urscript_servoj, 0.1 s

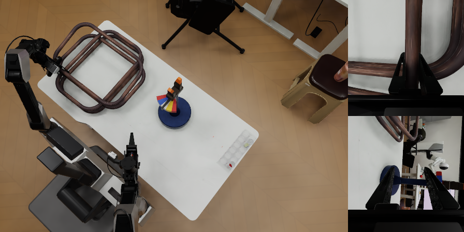R joints 40 70 -20 -34 1 -82, 228 -129 200, 70 66 -25, 30 5 95, 51. L joints 38 118 -81 64 -36 135, 286 426 81, 23 -59 -77, -96 -1 -28, 19. Camera 120 -469 1435, 24 19 -95, 62 -78 0
servoj([0.7044, 1.2251, -0.3575, -0.5946, 0.0195, -1.4230]) # right
rq_move(116) # right
servoj([0.6704, 2.0576, -1.4131, 1.1153, -0.6265, 2.3639]) # left
rq_move(204) # left

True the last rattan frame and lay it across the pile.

rq_move(115) # right
servoj([0.6404, 2.1137, -1.5118, 1.2082, -0.5731, 2.3258]) # left
rq_move(255) # left
